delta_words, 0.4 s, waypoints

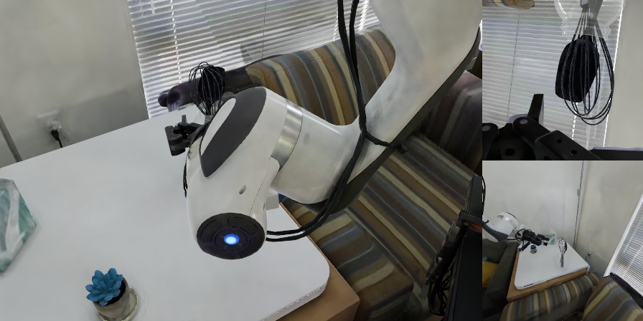R -50 448 585, -11 28 95, -98 10 -15, 88. Camera 683, 0 69 73, 100 0 0

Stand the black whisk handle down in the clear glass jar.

R away 1 tipright 1
